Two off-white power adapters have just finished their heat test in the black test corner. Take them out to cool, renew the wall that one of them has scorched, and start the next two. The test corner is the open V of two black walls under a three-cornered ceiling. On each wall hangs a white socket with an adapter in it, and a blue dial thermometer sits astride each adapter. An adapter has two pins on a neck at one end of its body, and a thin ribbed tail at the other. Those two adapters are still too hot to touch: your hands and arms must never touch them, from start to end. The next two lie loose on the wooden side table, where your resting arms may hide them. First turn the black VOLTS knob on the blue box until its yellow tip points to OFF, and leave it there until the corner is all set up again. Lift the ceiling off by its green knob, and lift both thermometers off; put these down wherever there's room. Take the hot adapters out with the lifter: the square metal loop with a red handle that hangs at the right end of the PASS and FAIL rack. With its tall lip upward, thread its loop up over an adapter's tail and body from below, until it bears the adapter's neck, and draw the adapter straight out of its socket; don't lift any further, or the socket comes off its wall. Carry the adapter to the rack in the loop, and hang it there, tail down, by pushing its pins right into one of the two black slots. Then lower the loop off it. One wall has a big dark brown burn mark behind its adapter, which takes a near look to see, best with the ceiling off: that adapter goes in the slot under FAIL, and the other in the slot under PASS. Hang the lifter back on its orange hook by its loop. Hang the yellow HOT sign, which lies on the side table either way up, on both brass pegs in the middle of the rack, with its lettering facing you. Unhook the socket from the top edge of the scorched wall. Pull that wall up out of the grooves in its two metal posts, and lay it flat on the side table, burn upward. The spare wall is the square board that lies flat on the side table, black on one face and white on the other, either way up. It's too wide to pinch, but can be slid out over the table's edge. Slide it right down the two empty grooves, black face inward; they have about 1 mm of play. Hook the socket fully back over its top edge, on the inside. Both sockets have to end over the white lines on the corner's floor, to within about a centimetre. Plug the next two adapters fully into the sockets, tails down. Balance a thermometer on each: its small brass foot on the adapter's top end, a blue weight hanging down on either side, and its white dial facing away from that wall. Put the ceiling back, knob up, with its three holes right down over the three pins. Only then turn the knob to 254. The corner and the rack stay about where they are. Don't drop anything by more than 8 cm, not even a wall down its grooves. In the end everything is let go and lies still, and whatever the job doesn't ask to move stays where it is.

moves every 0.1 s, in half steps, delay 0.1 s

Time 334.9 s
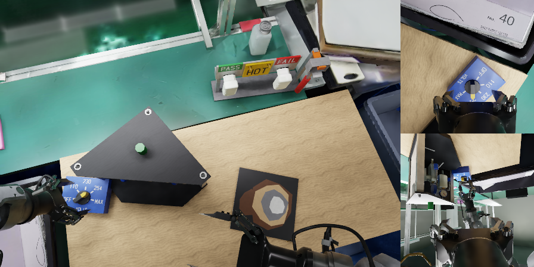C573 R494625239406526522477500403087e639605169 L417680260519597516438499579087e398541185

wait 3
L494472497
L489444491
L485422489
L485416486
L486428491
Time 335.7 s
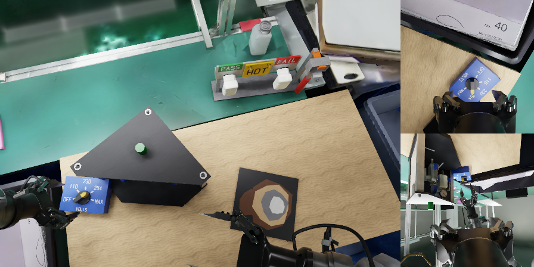C573 R494625239406526522477500403087e639605169 L415669258518597515439499579087e402536179

L488444495
L493470498
L496488501
hold
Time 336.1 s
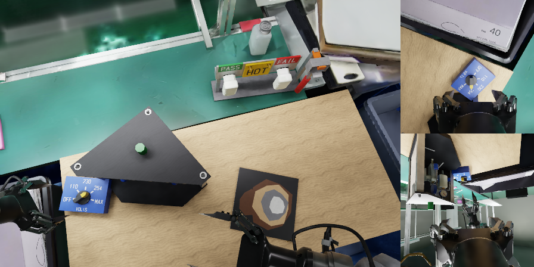C573 R494625239406526522477500403087e639605169 L413660257518597516439498579087e406532173

hold
hold
hold
hold
hold
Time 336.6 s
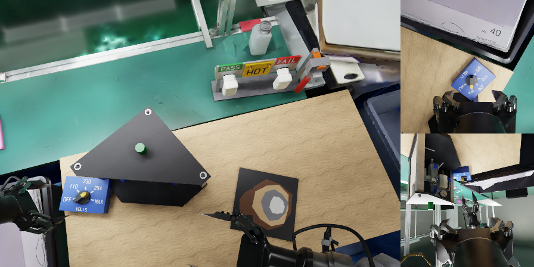C573 R494625239406526522477500403087e639605169 L413660257518597516439499579087e406532173

hold
hold
hold
hold
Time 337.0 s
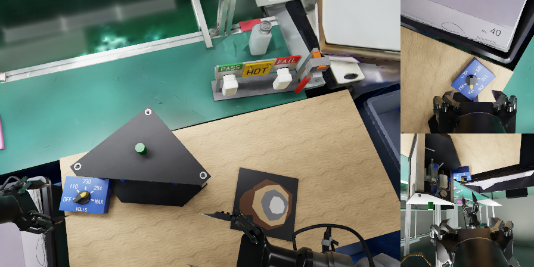C573 R494625239406526522477500403087e639605169 L413660257518597516438499579087e406532173

hold
hold
hold
hold
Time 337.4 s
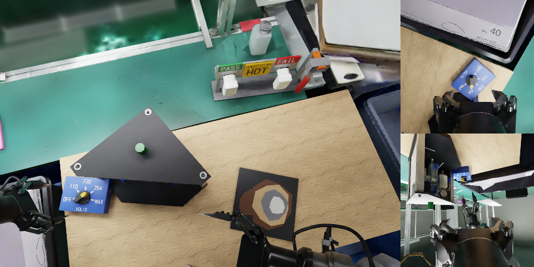C573 R494625239406526522477500403087e639605169 L413660257518597516438499579087e406532173

hold
hold
hold
hold
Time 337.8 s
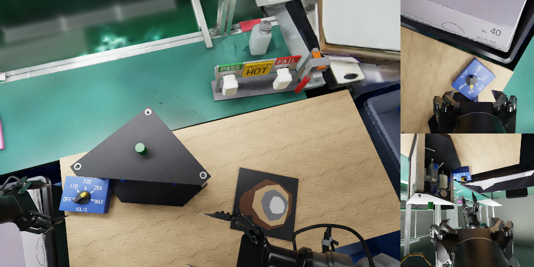C573 R494625239406526522477500403087e639605169 L413660257518597516438499579087e406532173

done
